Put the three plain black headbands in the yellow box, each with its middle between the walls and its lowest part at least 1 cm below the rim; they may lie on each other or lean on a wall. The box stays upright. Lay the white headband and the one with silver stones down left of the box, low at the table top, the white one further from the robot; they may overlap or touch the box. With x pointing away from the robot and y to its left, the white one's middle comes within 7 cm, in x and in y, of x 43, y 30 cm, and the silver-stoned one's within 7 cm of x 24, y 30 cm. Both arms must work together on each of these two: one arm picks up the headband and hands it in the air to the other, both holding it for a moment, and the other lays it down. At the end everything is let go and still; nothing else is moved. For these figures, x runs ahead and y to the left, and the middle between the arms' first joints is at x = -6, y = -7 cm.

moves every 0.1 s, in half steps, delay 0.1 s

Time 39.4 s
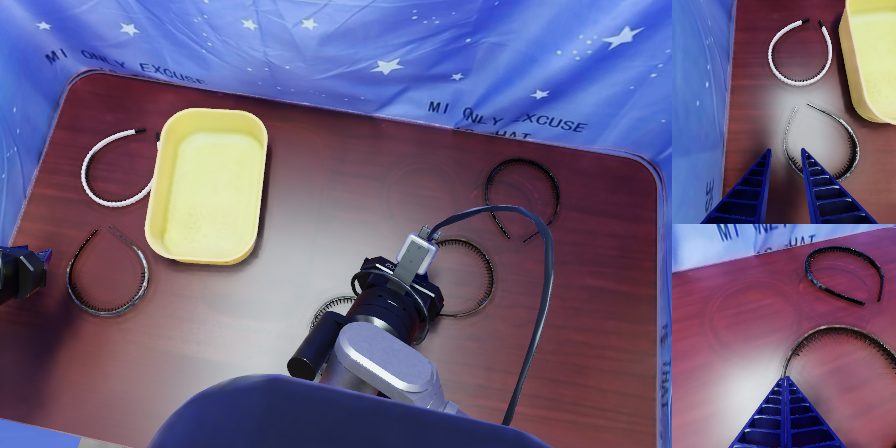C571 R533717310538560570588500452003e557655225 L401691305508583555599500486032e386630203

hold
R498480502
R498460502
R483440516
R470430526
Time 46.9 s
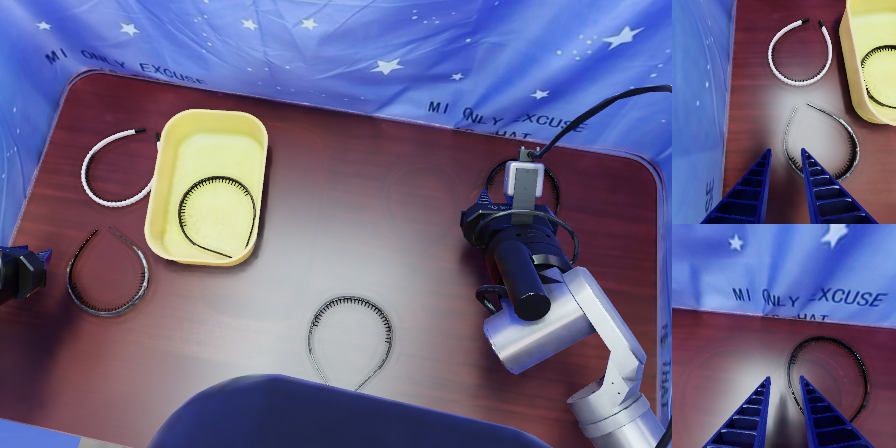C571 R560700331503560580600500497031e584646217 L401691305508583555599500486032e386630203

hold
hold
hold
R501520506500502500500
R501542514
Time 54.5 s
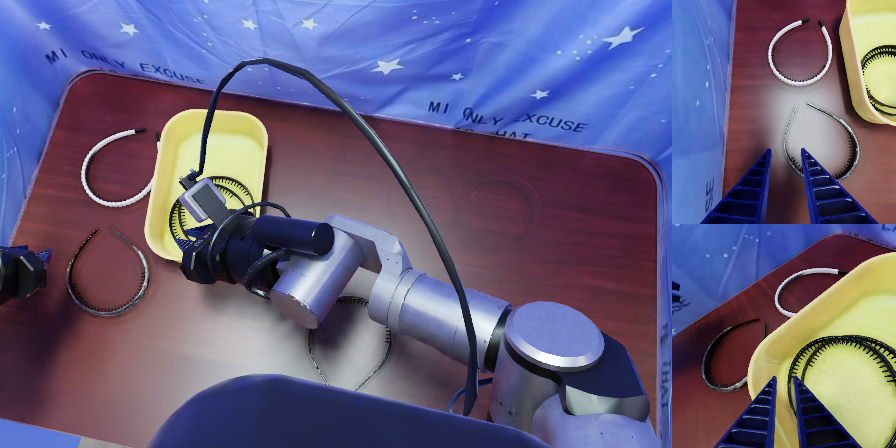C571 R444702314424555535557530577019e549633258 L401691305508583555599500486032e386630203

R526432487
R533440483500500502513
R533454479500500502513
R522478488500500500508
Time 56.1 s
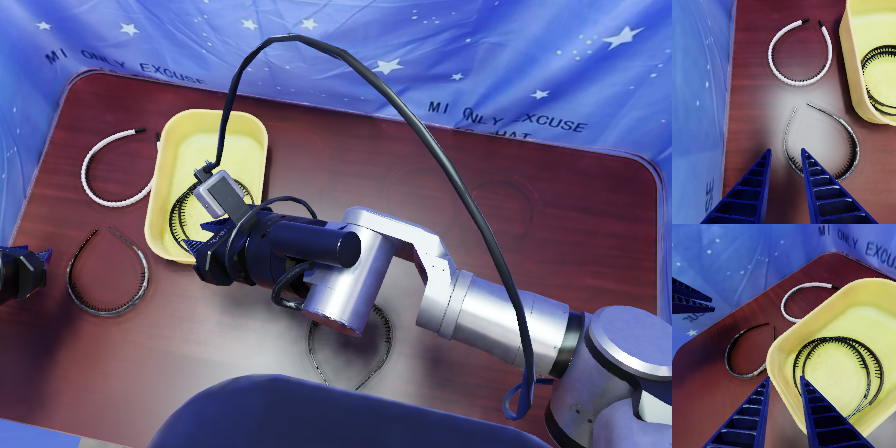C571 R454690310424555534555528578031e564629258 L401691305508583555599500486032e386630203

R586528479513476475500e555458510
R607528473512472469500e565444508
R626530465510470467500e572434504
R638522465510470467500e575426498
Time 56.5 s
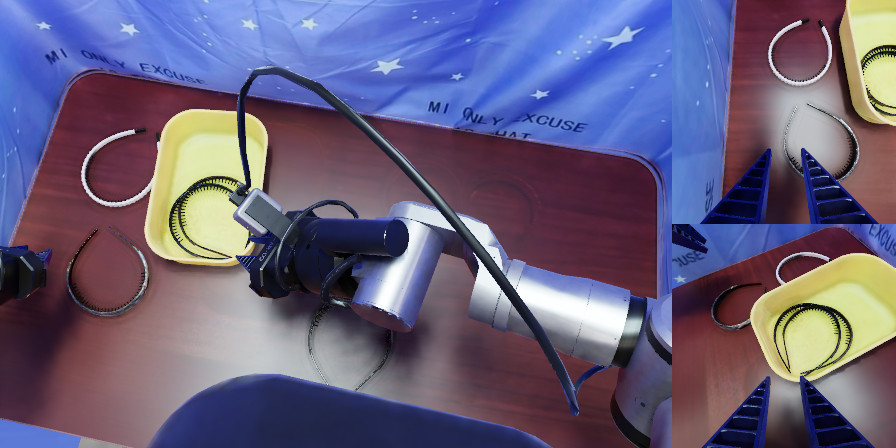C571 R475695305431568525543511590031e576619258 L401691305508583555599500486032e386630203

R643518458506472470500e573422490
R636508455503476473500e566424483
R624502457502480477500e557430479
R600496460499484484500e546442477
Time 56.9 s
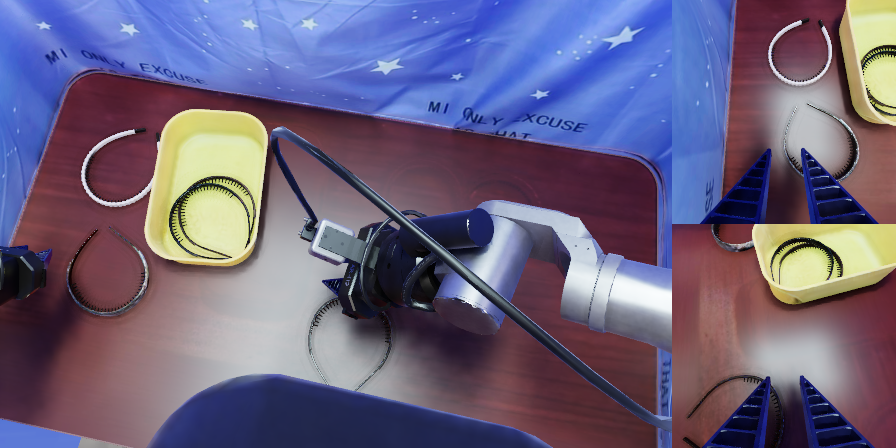C571 R503697297441579516527500596031e589605256 L401691305508583555599500486032e386630203

R575494467498488488500e533456479
R542496477499494494500e518474488
R516500489e507490495
R503502495
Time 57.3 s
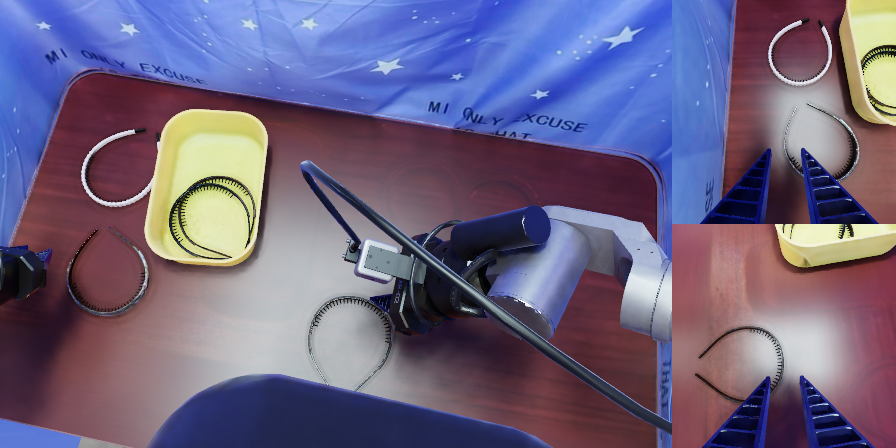C571 R514696293445582513522500597031e594598253 L401691305508583555599500486032e386630203

hold
hold
hold
R496524499
R490548502
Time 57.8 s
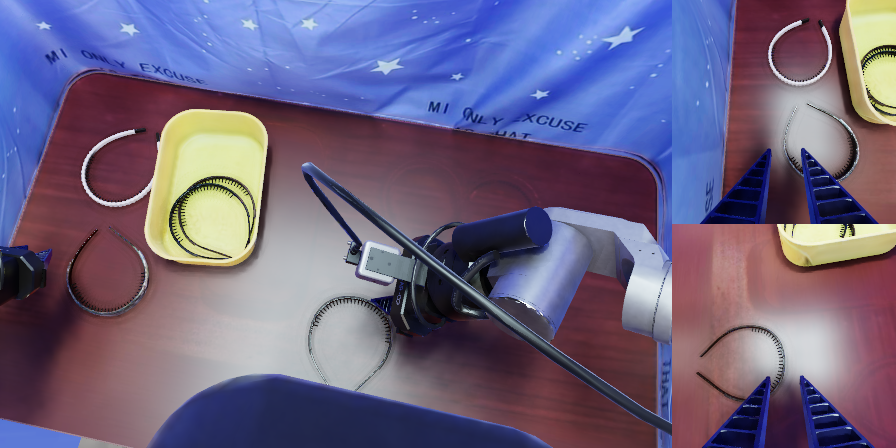C571 R513697293445582513522499597031e594600253 L401691305508583555599500486032e386630203

R487568498
R488572500
R489564498
R492556500
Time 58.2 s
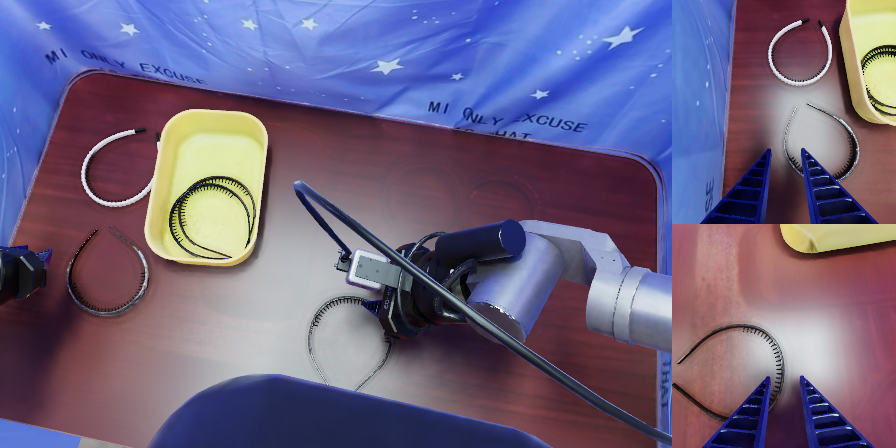C571 R511710293445582513522500598031e589607255 L401691305508583555599500486032e386630203

R492540502
R494530499
R496520499500500498487
R497516496500500498487
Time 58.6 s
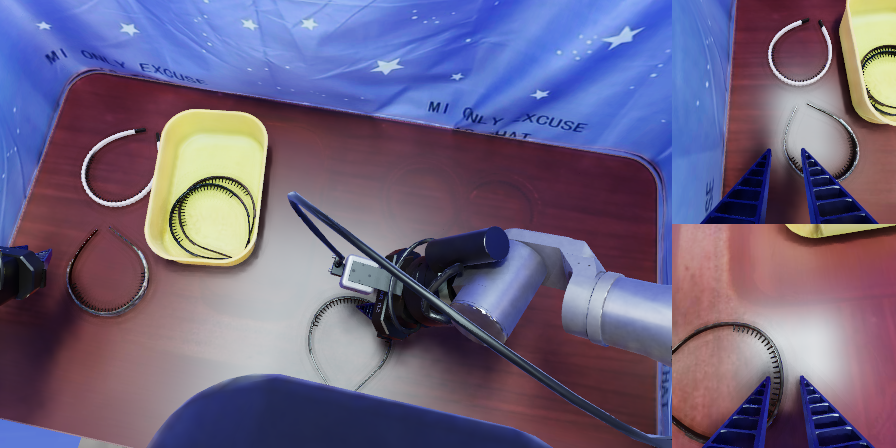C571 R509717294445583513522500598027e586612256 L401691305508583555599500486032e386630203

R497508496498500500473e499514494
R500506498498500500480e503512493
R498502500500500500492
hold
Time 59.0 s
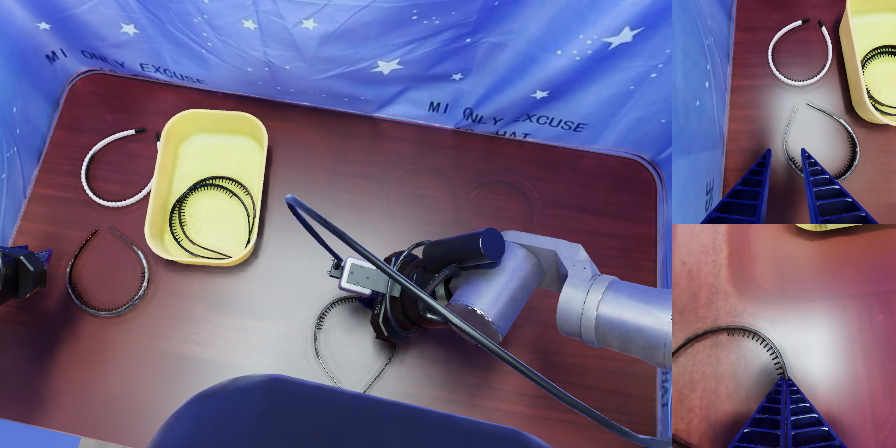C571 R509718294445583513522500598004e586614255 L401691305508583555599500486032e386630203

hold
hold
R498480498
R496460501
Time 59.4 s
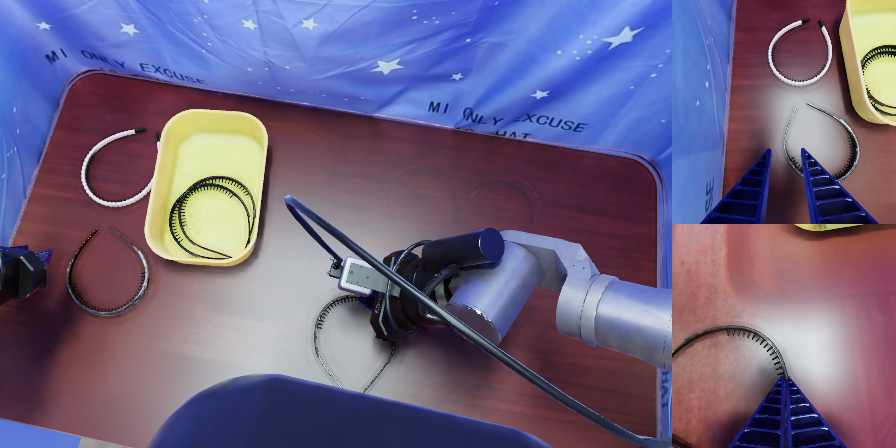C571 R509717293445583512522501598004e586612256 L401691305508583555599500486032e386630203

R482438522
R466428535
R459436543
R459452539
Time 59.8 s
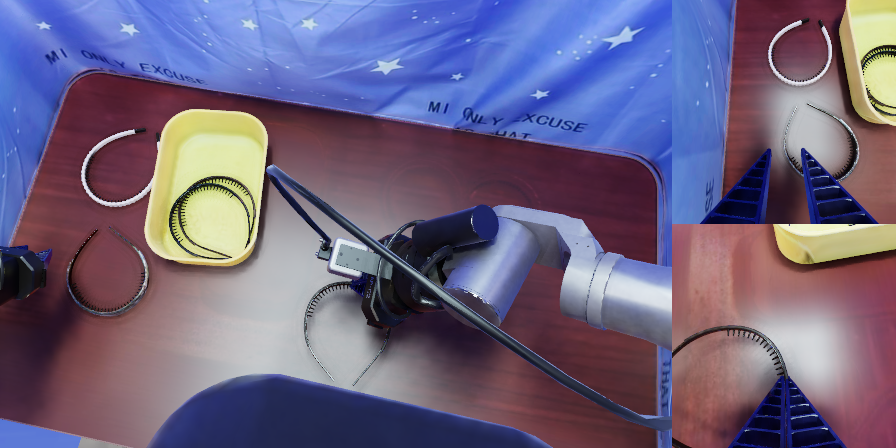C571 R503704298445583512522500598004e585607259 L401691305508583555599500486032e386630203

R478476523
R494490511
hold
hold
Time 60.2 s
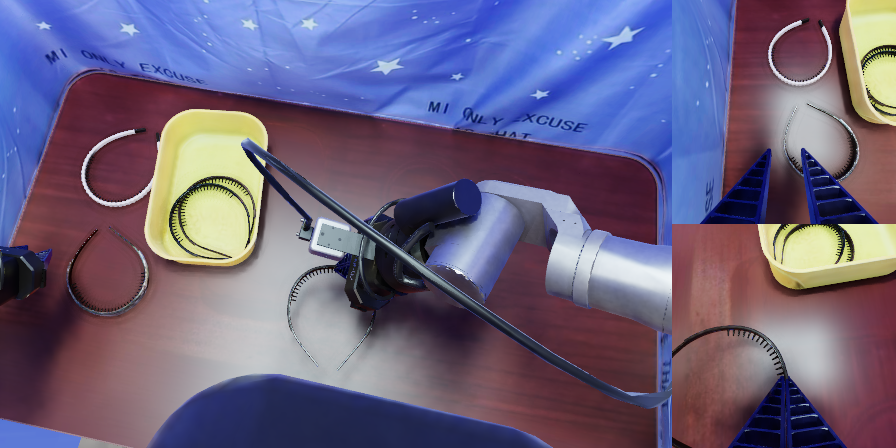C571 R501701301445583512522500598004e582605261 L401691305508583555599500486032e386630203

R489486514500504502497
R477472527503508504497
R461466540507512507497
R454472546508514509497
R450480545508514509497
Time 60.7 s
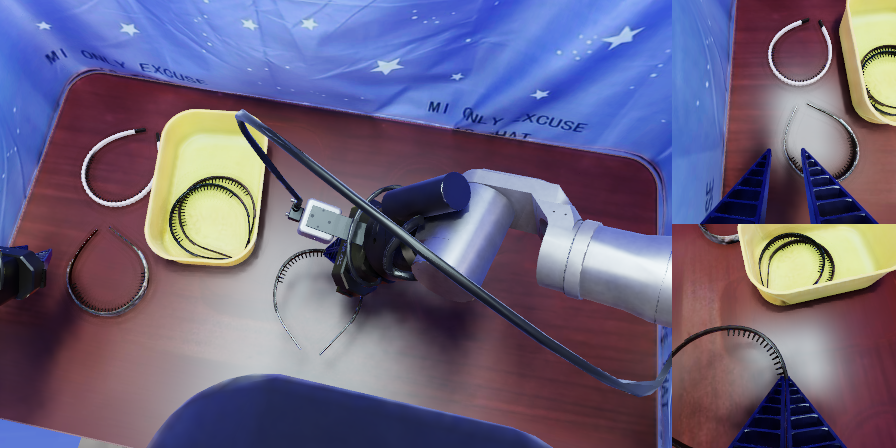C571 R494696308443580519530499595004e579605263 L401691305508583555599500486032e386630203

R451486550508516509497
R450492548508514509497
R453494550510514508497
R452498548510516508497
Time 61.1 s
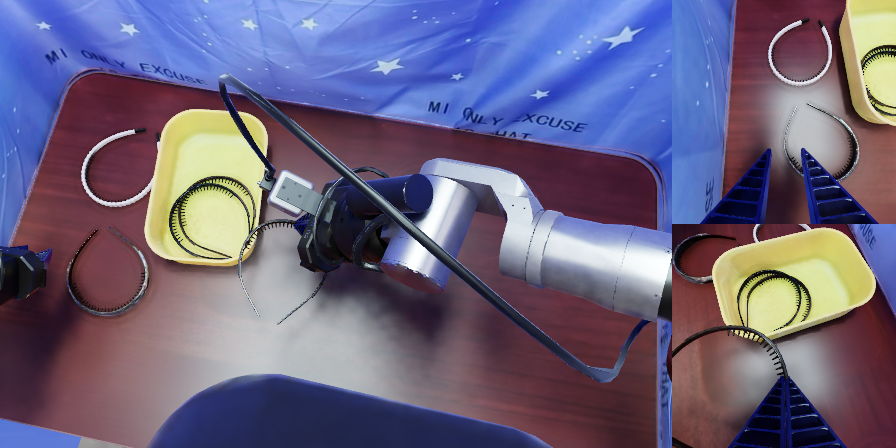C571 R484694318442575530540495591004e572608266 L401691305508583555599500486032e386630203

R450500546508516509497
R450500546508516509497
R452498548509516506497
R454502548509514506497
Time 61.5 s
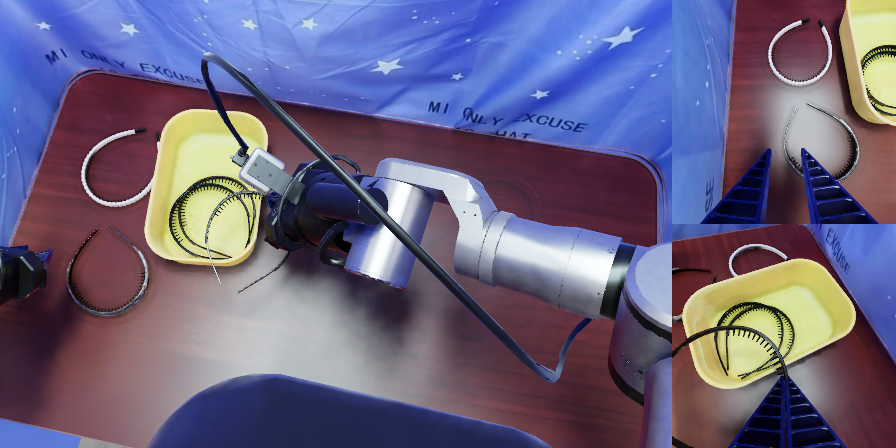C571 R474694328442570542551491586004e563614266 L401691305508583555599500486032e386630203

R452504548510514508497
R456516545510516508497
R457524541510516508497
R475534527507514507497
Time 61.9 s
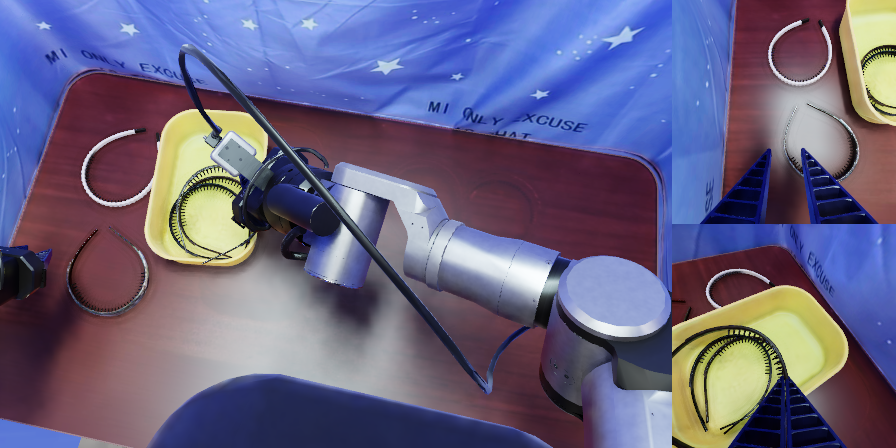C571 R464697337443563553560488579004e553622265 L401691305508583555599500486032e386630203

R489538516505512505497
R501538506502506502497
R500526502
R503516504
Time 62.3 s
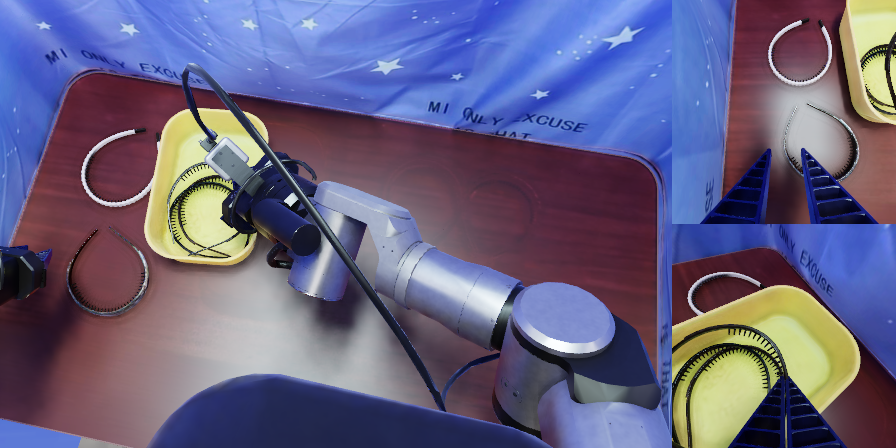C571 R462703339444560557564487576004e547629262 L401691305508583555599500486032e386630203

R502514500
R500508498500500500517
R500504498500500500517
R500502498500500500513
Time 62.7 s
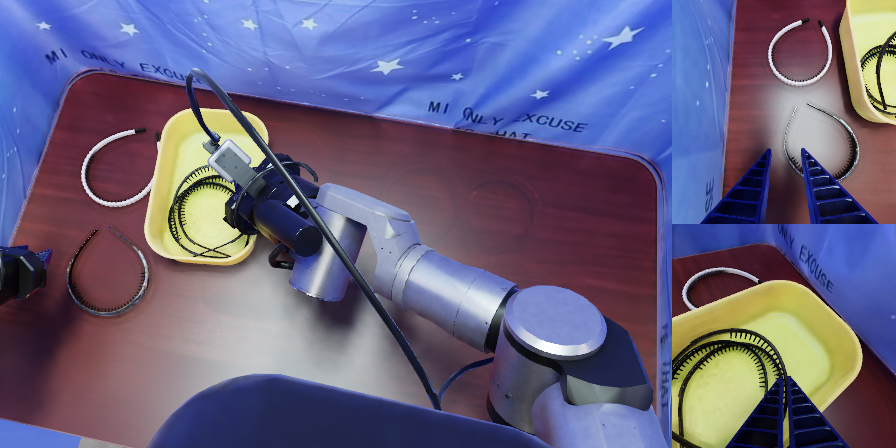C571 R462705339444560557564487576017e546629261 L401691305508583555599500486032e386630203

hold
hold
hold
hold
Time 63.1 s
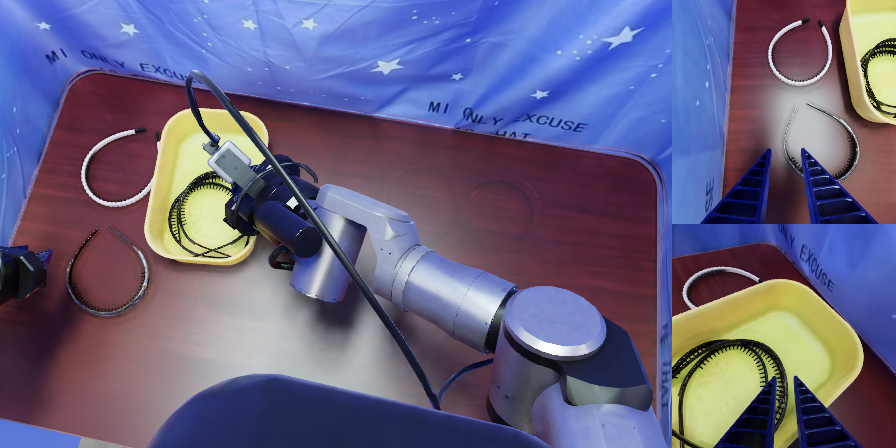C571 R463705339444560557564487576019e547629261 L401691305508583555599500486032e386630203

R500480498
R502460498
R511434492500500502513
R519418482500500502513e562464516
R523428473502498500508e563468510
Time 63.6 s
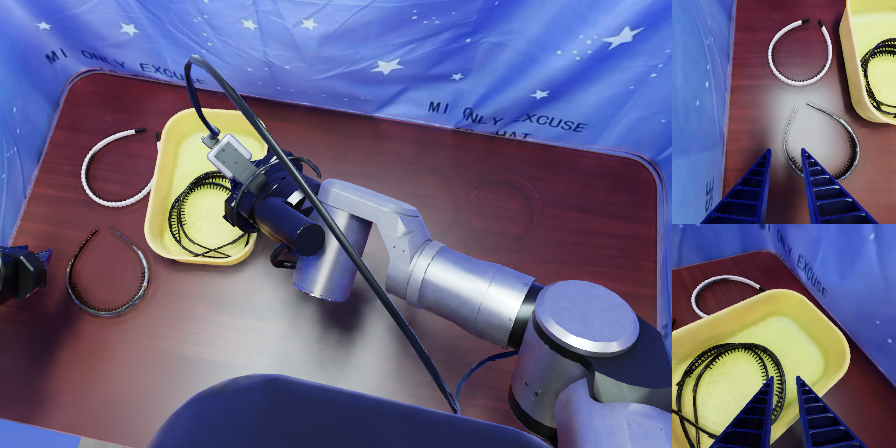C571 R465694337445560557565489575030e553626262 L401691305508583555599500486032e386630203

R524446467
R516474478
R503490493
hold
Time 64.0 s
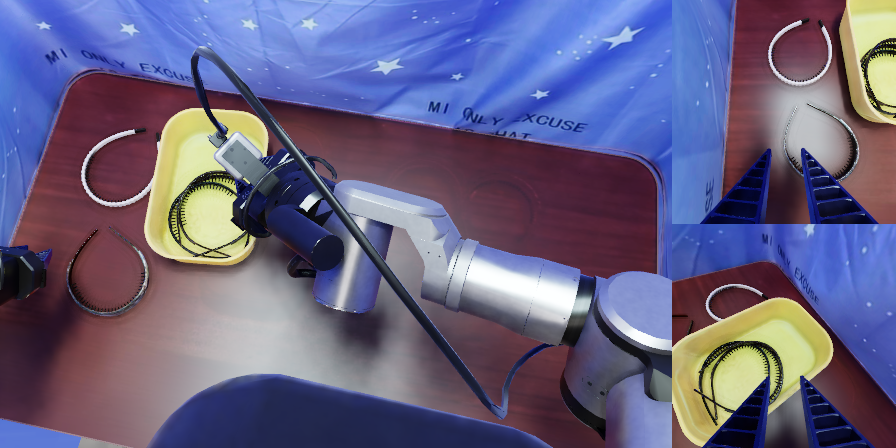C571 R468687333444560557563487576031e561623263 L401691305508583555599500486032e386630203

hold
hold
hold
hold
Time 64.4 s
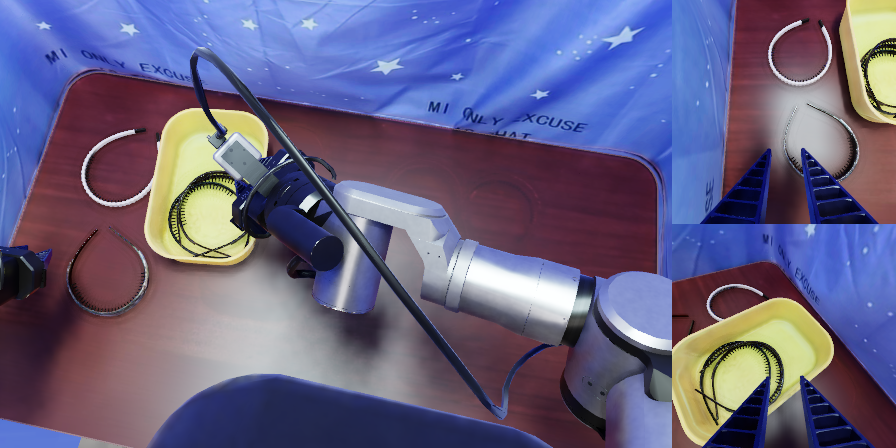C571 R468687333444560557563487576031e561623263 L401691305508583555599500486032e386630203

hold
hold
hold
hold
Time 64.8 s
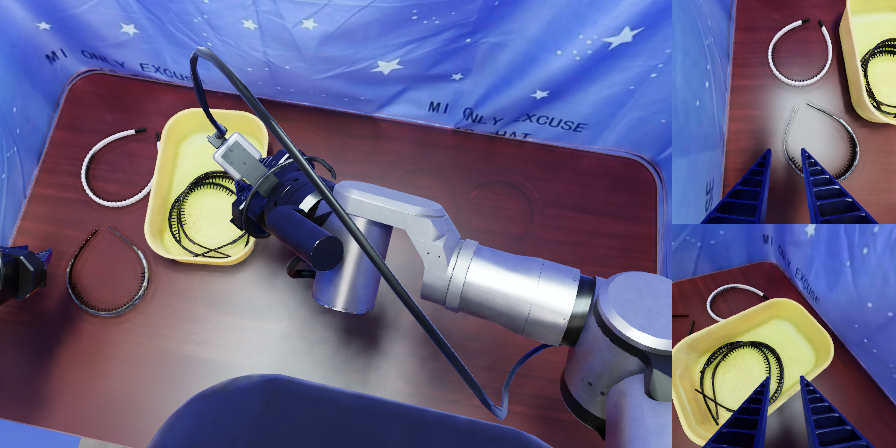C571 R468687333444560557563487576031e561623263 L401691305508583555599500486032e386630203

hold
hold
hold
hold
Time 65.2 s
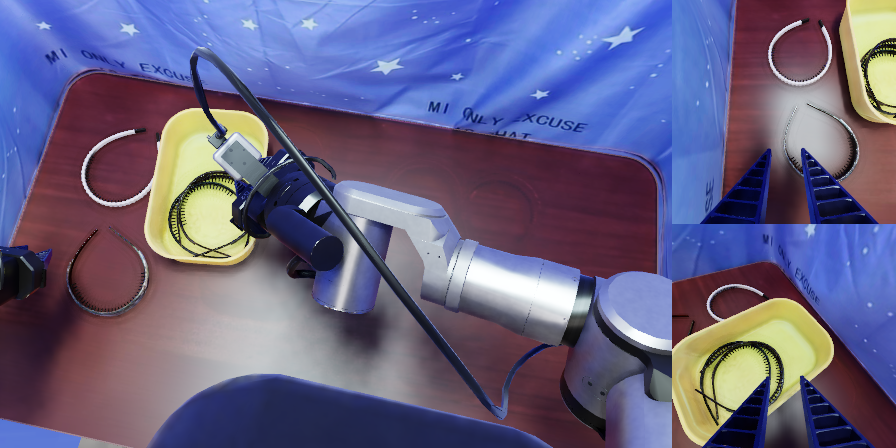C571 R468687333444560557563487576031e561623263 L401691305508583555599500486032e386630203

done
